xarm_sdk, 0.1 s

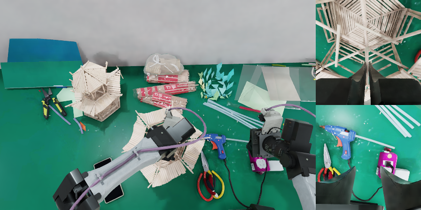R 253 -337 151, 58 8 -81, 12 -99 -1, 50. L 237 5 110, 26 -5 -96, -28 -96 -2, 5. Camera 67 39 889, 44 -3 -90, -3 -100 1
right.set_servo_cartesian([252.7, -336.6, 151.0, -179.5, -35.5, 6.8])
right.set_gripper_position(492)
left.set_servo_cartesian([236.9, 5.1, 109.7, -178.8, -15.2, -16.3])
left.set_gripper_position(44)

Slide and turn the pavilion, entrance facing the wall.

right.set_servo_cartesian([252.6, -336.6, 150.8, -179.5, -35.5, 6.8])
right.set_gripper_position(494)
left.set_servo_cartesian([225.8, 8.4, 101.9, -177.4, -14.8, -11.1])
left.set_gripper_position(0)
